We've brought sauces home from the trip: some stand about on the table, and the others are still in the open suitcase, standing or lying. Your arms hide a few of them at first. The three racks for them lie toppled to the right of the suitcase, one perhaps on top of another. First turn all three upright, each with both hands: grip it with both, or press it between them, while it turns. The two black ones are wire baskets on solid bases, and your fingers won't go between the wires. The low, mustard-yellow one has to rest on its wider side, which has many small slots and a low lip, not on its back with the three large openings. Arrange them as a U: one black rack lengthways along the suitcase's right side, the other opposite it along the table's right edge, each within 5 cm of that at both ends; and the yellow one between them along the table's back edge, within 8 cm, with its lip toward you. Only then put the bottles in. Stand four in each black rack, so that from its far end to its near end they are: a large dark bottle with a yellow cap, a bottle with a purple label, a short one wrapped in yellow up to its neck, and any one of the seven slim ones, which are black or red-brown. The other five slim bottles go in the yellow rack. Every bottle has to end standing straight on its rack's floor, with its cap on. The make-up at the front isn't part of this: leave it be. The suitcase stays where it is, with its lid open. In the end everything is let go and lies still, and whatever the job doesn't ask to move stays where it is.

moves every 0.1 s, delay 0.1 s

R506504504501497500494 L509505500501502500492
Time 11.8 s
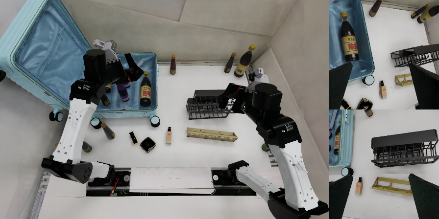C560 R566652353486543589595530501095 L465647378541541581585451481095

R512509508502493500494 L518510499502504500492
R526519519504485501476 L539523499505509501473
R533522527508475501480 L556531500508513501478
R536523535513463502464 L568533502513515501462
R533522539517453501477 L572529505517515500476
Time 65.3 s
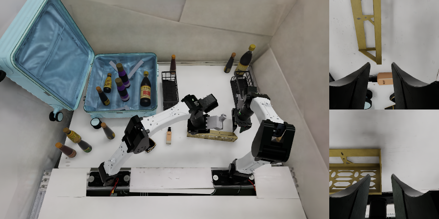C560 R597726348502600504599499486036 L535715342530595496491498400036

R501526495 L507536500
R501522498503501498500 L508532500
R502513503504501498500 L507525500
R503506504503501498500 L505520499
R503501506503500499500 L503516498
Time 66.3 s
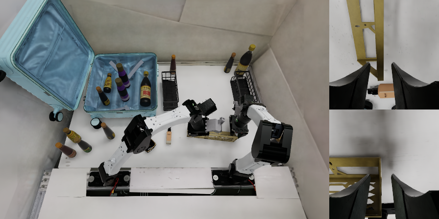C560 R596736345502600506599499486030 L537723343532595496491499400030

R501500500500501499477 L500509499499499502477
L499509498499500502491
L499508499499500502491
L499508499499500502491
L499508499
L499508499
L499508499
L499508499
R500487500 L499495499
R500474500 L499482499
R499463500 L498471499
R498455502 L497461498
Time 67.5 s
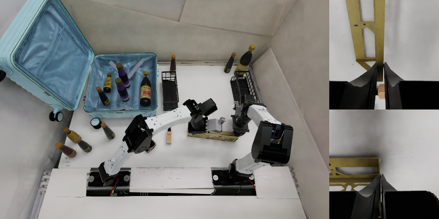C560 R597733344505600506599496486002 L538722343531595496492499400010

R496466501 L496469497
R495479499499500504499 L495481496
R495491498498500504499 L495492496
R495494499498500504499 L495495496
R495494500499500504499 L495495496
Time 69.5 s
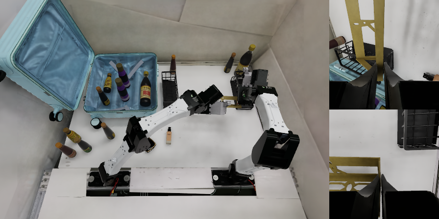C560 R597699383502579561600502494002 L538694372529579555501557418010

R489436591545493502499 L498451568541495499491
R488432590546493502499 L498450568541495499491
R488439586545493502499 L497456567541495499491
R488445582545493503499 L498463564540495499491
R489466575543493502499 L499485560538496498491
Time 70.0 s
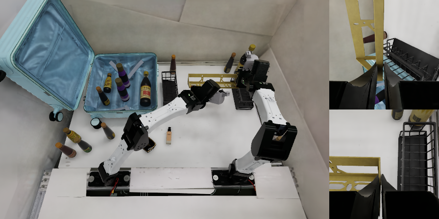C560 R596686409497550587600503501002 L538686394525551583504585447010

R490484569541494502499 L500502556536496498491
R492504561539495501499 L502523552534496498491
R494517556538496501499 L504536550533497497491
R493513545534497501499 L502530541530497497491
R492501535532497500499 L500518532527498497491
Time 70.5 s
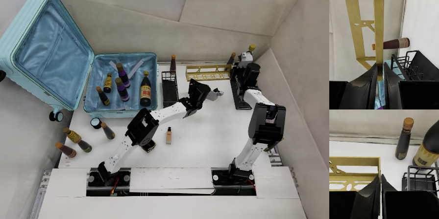C560 R595696431491520598600504508002 L538699413520522595504597477010

R491480520527497500499 L498494519521498496491
R490465511524498500499 L498477510516499496491
R492460505520499500499 L499469505512499496491
R493464503517499500499 L500471503509500496491
R494470501514500500499 L500476502507500496491
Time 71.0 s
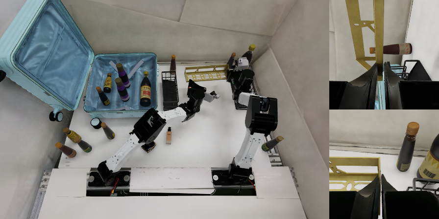C560 R595701438489507599599503511002 L537706418519508598503600492010

R494472501513500499499 L500479502506500496491
R494474501512500499499 L500481502505500495491
R494477500511500499499 L500484501504500496491
R495480500509500499499 L500486501503500496491
R495483500507499499499 L500488501503500496491
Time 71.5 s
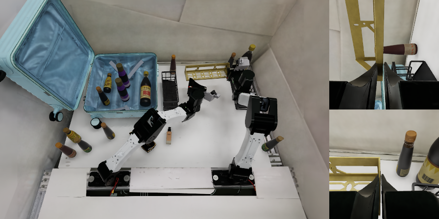C560 R595697438490500599599503510002 L537704419519504598503600495010

R495486500505499499499 L500490501502500496491
R495489500503499499499 L500492501501501497491
R496493500 L501494500
R497496499 L501496500
R497497499 L501496500
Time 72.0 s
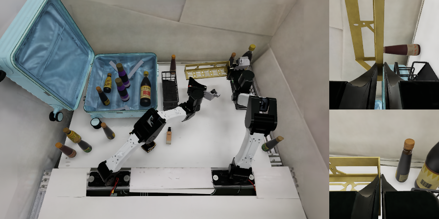C560 R594694438491495599600502510002 L537702419518502598505600497010

R497498499 L501497500
R497500499 L501498500
R497501500
R498502500
R498502500
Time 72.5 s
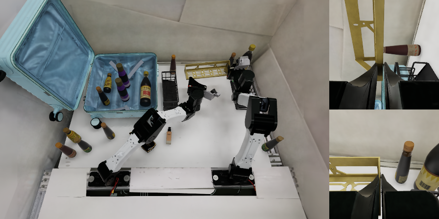C560 R594693438491495599600501510002 L537702419518501598506600498010

R498502500
R498502500
R498502500
R498503500
R498503500
R498502500
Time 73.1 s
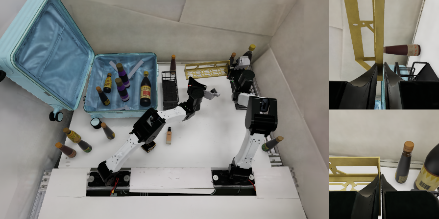C560 R594693438491495599600501510002 L537701419518502598506600497010

R498502500
R498502500
R498502500
R498502500
R498502500 L502500499
R498502500 L502500499501500500527
R498502500 L501500499501500500527
R498502500 L501500499501500500524
R516501501500505499499 L494499499501496501500
R530501502501510498499 L492500499501494501500
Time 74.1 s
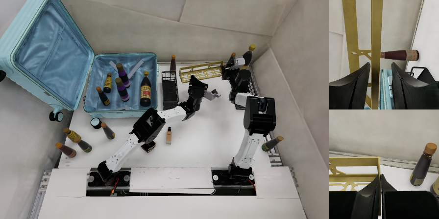C560 R584693437479495598598504521002 L539702419524502597507600496036

R531501502501510498499 L492499499501494501500
R526501502501509498499 L492499500501495501500
R517501502501507498499 L492499500501495501500
R507501502501504498499 L494500500501497501500
R502501501 L497501489
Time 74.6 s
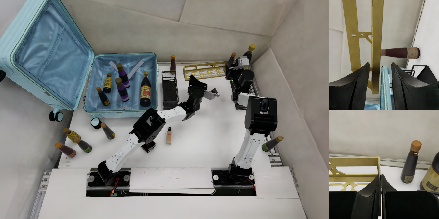C560 R592693438487495599599503514002 L538701419521501598507600497036

L498502479
R498501501 L498503464
R498501501 L501497453
R498501501 L503491455
R499502500 L502489462
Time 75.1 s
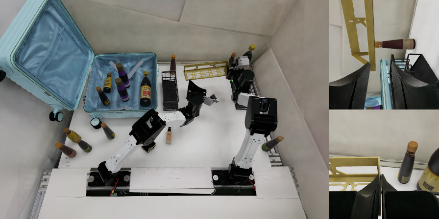C560 R592693438488495599599502512002 L536704409519503598504600496036

R499503500 L499491480
R499503500 L496497491
R499504500 L494501500
R499504500 L494504502
R499504500 L496504502
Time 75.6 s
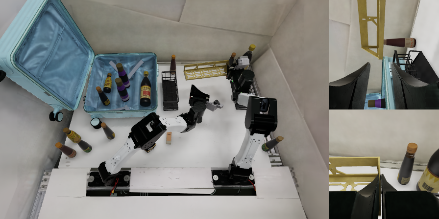C560 R592692438488494599599501512002 L538700401520500598508600498036

R499504500 L496503502
R499504500 L497503502
R499504500 L497501502
R499504500 L498499502
R499504500
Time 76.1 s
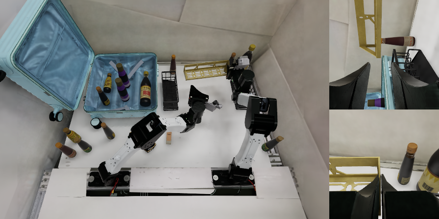C560 R592692438488494599599501512002 L537701401520501598507600498036

R500504500
R500504500 L502501500
R500503500 L503502499
R500502500 L502502500
L502502500
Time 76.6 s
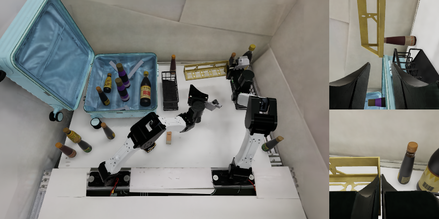C560 R593693438488494599599501512002 L536701401519500598507600498036

L502502499
L501502499
L501502500
L501502500
L501502499
L501502499
L501502500
L501502500
L501502500
hold
R499501508499502500499 L498488500499499500500
R499502517499503500499 L495475500499498499500
R499502526499504500499 L484462493498495496500
R498499532500505500499 L473449487499493490500
R497498532501506499499 L451457474498487482500
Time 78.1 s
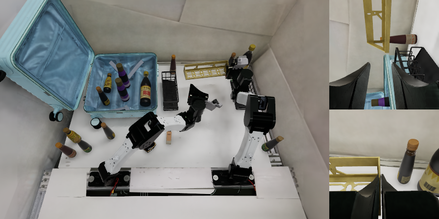C560 R593696442490497599599502511002 L535697401519503598504600496036

R497499531501506499499 L433474464496482476500
R498510533501507499499 L421495456494478473506
R499520536501508499499 L415506453493475471506
R501537539501509499499 L415508451493474469507
R502549539502509499499 L414507450494473467500
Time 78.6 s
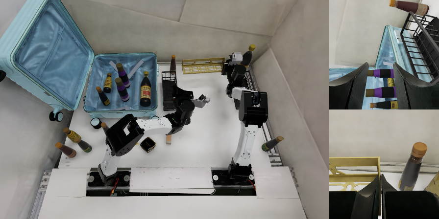C560 R592703454495498600600502505002 L510687387501506600529595493042

R502545532503508499499 L413506450495472467505
R503533525505507498499 L412509449494472468500
R502514517507505498499 L412514448493472470505
R501497514511503498499 L410519446492472473500
R500495510509502498499 L408522445492472475500
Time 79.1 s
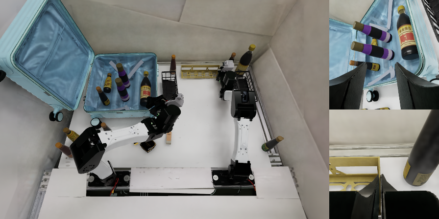C560 R592727462502503600600503498002 L480685368480519596567574500048

R499498507507502498499 L404523444491471477500
R498497506505502498499 L401522444491471478505
R498497504503502499499 L403519443490472478505
R498497504 L406520443491473477505
R498498504 L409521444492472476500
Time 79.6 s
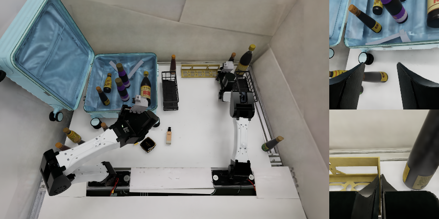C560 R593727463502497600600502498002 L447687349463537585587545519054

R498497504 L413525444495471475500
R498498504 L417527445497470475500
R498498503501501499535 L423527448498471475500
R498498502501500499535 L431526453498474476500
R498498501501500499529 L460519473497487484500
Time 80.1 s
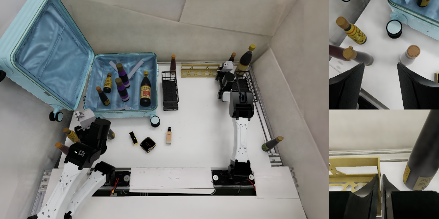C560 R592728464504497600600502496020 L411692325444550566579507561055

R500496501 L480516492497501488500
R501495501 L492512508499512489500
R501485499 L493508509500510492500
R501474496 L497504511500510495500
R500463490 L505503519500515497500
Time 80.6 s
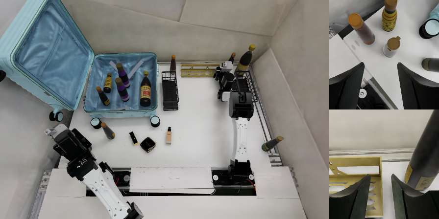C560 R592728464504497600600502496036 L399697314438559552563497578055

R500451485 L503503516499511498500
R500443470 L499502511499506499500
R501440459 L497502509499504500500
R504443461501503499505 L496502506
R507444470502507499505 L497501504
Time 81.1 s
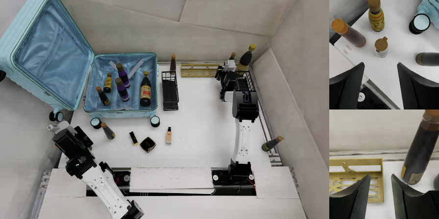C560 R592718455504499600600502496037 L400697318446560559571495570055

R515437489501516500514 L498500501
R520437498497523501511
R524454506494529502510
R528467510493532503500
R530490505492531503500
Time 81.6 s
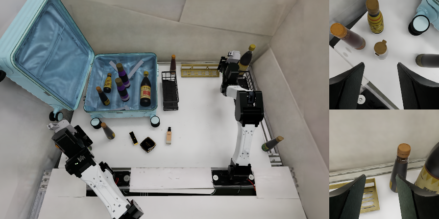C560 R596697455524497597597502477052 L400697318446560559572496569055

R530512502491529503500
R523529498490520503500
R515536496490513503500
R508527493492507503500
R504511495496503503500
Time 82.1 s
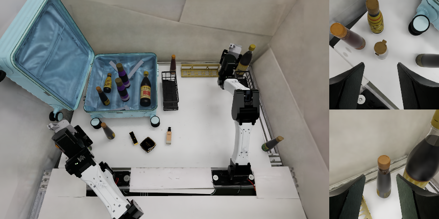C560 R603696457548501588588500452053 L400697318446560559572496569055

R501504497498502503500
R500503497498501503500
R500502498
hold
R499497499
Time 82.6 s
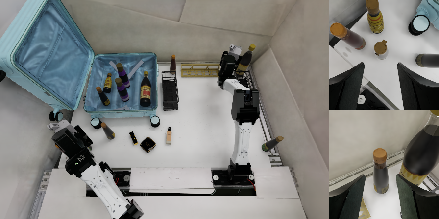C560 R604699456550505586586500450053 L400697318446560559572496569055

R499495500
R499494500
R500494500
R500494500
R500494500
R500494500
R500494500
R500494500
R500494500
R500494500
R500494500
R500494500
R500495500
R500495500
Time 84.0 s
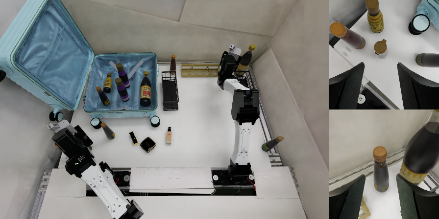C560 R604699456550506586586501450053 L400697318446560559572496569055

R500497500
hold
hold
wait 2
R505502509 L495506506
R509503517 L490513511
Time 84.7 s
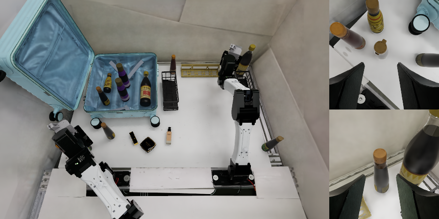C560 R604698456550505586586501450053 L400698318446560559572496569055

R514505526 L484518517
R519523530497500499500 L479517522
R519548527490500499500 L479511524
R521562523486500499500 L480505523504500503500
R517559514486500499500 L484497518504499504500
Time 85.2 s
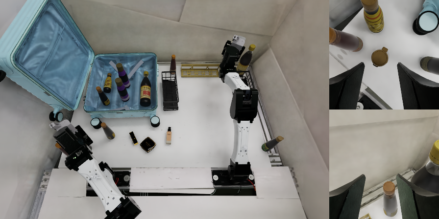C560 R606686465550495586586508450053 L396707322449565557572496569055

R512548508488499499500 L488493513505499504500
R508541503490499500500 L492492509504499504500
R507537503491499500500 L493493506504499503500
R507537502491499500500 L494495505503499502500
R508537502492499500500 L495495504502498502500
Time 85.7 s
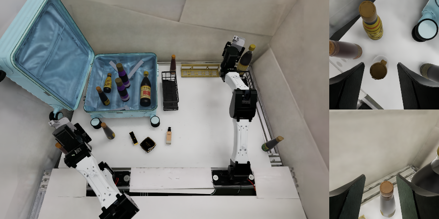C560 R608690468550498587586506450053 L394707325448562558572496569055

R507536502492500500460 L497496504502499501460
R506530501493500499460 L497498502501499501460
R503518500496500499460 L498499500500499500460
R499509499497500500477 L499499500500499500478
R498509499497500500477 L499500500500500500478
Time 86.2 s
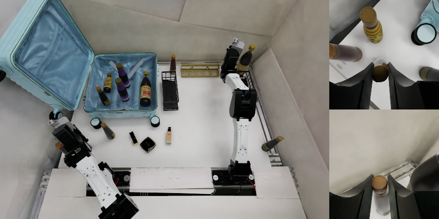C560 R610697468550502587587503450024 L393706326447561559572495569023

R499509499497500500477 L499500500500500500478
R499509499
R499509499
R499509499
R499509499
R499495499 L500486500
R499482499 L501472500
R499463498 L501460500
R500443498 L500449500
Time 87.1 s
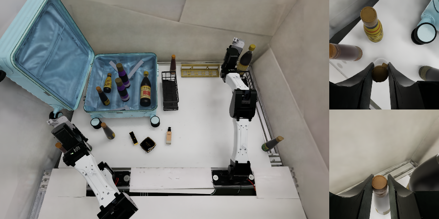C560 R610697468550505587587501450024 L393704326448563558572495570023

R500434498503500500490 L500459500503500503490
R500425499508500500490 L501474499502500502490
R500430500512500499490 L502489498
R500437501514500499490 L502492498
R500444501514500499490 L501489499
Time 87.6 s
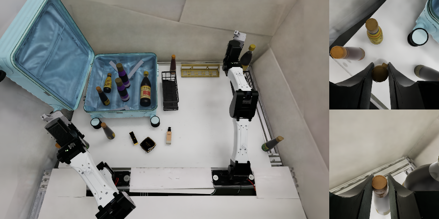C560 R609692468549516586587496451024 L393696326448563558572495570023

R500444502515501500490 L500488500502500503490
R500441503517501500490 L499487501503500503490
R500438504518501500490 L499489501503500503490
R501442504518501500490 L511487500502504502490
R501449503516501500490 L525484500501508501490
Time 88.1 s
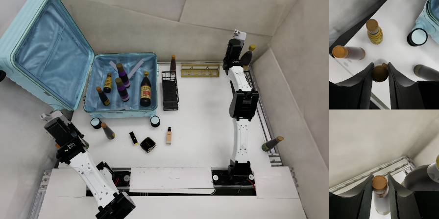C560 R609690468549516586587495451024 L393694326447562558572495570023

R493451496514497500490 L549474498500515500490
R485451490512492500490 L567467496500519499490
R467451477509482500490 L577467493499520498490
R453451468508473500490 L577471488497517497490
R445466467508469500490 L568483492494512498490
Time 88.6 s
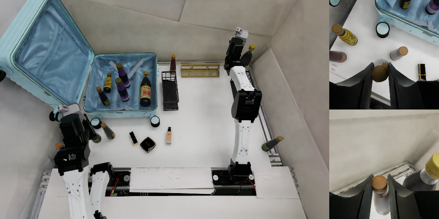C560 R607682464543512589590498457024 L419678329472556578592493539023

R441481471509467500490 L557492501493505502490
R445509479508470500490 L548501518495501505490
R450536485505474500490 L550504530499504506490
R461540490503480499490 L557501539503511503490
R470531493504485499490 L568497544505518501490
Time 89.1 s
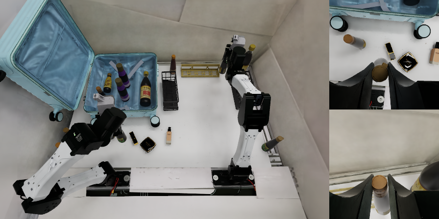C560 R592683453514509599599502486024 L448676332493565576599495513023

R479508497506489499490 L579493548506524499490
R485496500507493499490 L586493548505529498490
R488496500506495500490 L589493547504532498490
R490500499504496500490 L591493546504533498490
R491502498502496500490 L592492545504534498490
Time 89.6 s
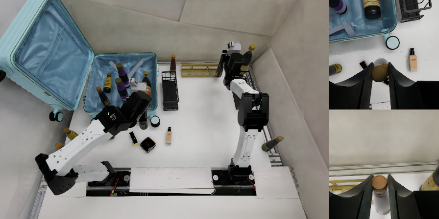C560 R587687452506507600600502494024 L476676350513564575599496486023

R491505498501496500490 L592492544504534498490
R492505498500497500490 L591492543504535497490
R494503499 L590492542504535497490
R496500500 L585496541504533497490
L581501540504531498490
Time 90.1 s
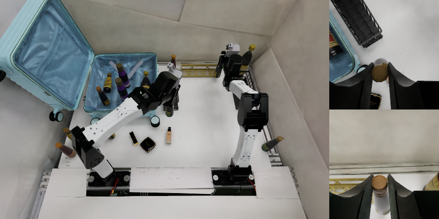C560 R585688452503506600600502497024 L510676368541564565587495450023

L570519537503525498490
L560536536502519499490
R502501500 L547552533502512499490
R502501500 L541559533502508499490
L531545528503505497490
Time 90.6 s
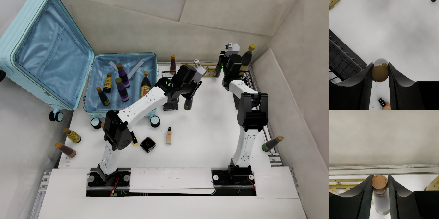C560 R585688452502505600600502498024 L534690383554564554573496432023

L525528524504504496490
L515507516505503495490
L510491512505502494490
L506484509505502494490
L504485507504502495490
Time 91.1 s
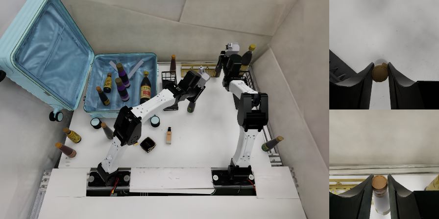C560 R585688452502505600600502498024 L540703388555565553572496430023

L503488506503502496490
L502489506503502496490
L502489505503501497490
L502491504503501498490
L501493501
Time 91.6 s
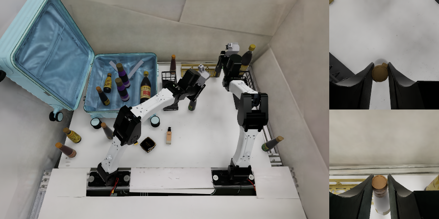C560 R585688452502505600600502498024 L541702390557562553571496430023

L501494499
L501495499
L500496498
L500496498
L500496498
L500496498
L500496498
L500497498
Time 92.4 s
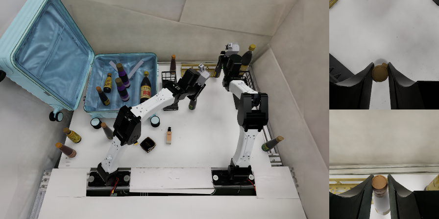C560 R585688452502505600600502498024 L541701390558562554570496429023

L500497498
L500497499
L499497499
L499497499
L500498499
hold
L500502499
L499503500
L499503500
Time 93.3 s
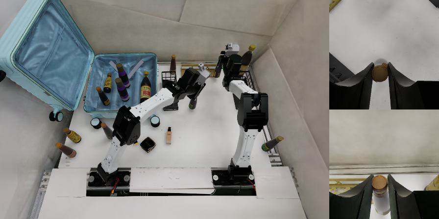C560 R585688452502505600600502498024 L541699390558561554570496429023

R500499510501500500490 L499509500
R501498520 L499514499
R501498529502500500490 L498519498500500500490
R501504534 L497524498
R500521526 L498518499
R500532518497500500490 L500509501
R500538509496500500490 L502502502
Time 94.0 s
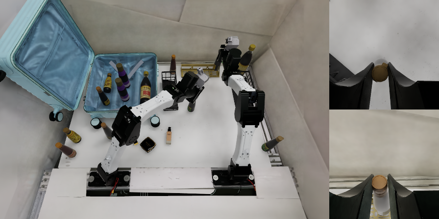C560 R585684461502500600600502498024 L540705389557562554570496429023

R501536506 L502502501
R501524504 L500503500
R500516503 L500505499
R500512502 L499504499500500500527
R500512502 L499504499500500500527
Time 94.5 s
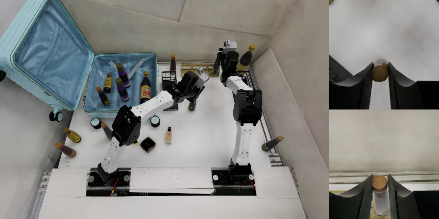C560 R585692462502504600600502498024 L541705390558560554570496429023

R500513501 L499502500500500500526
R500514501 L499505498
R500514501 L497514497497500503500
R500514501 L497519497496500504500
R500509500 L496518497496500504500
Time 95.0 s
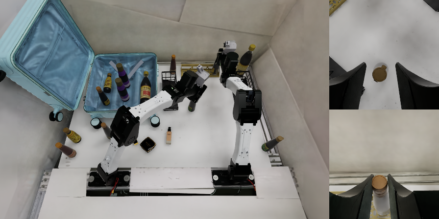C560 R585693463502503600600502498024 L542701390560556556570496429049

R500502500 L497516497497500503500
R500496500 L498515497497500503500
R500497500501500500516 L493505494497500503500
R500497500501500500516 L491491492
R500497500501500500515 L485474486
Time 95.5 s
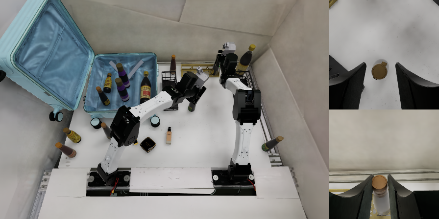C560 R585695463502503600600502498031 L540704389559559555570496429049

R500502499 L480456481
R500499489496500500500 L479447481
R500492480495500500500 L482444484503500497500
R501479467496500500500 L489461489502500498500
R502458460 L493480494
